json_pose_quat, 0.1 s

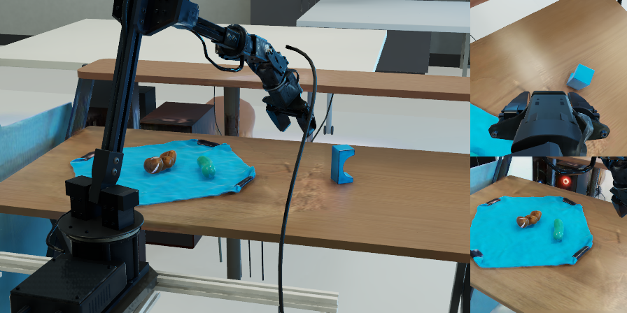R 414 -160 97, 43 -32 -84, -52 -85 6, 50. Camera -774 -407 453, 91 27 -32, 29 -96 0
{"arm": {"position": [0.414, -0.160, 0.097], "rotation": [0.103, 0.927, -0.251, 0.259], "gripper": 0.050}}

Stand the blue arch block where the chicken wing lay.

{"arm": {"position": [0.416, -0.191, 0.098], "rotation": [0.117, 0.898, -0.330, 0.266], "gripper": 0.052}}
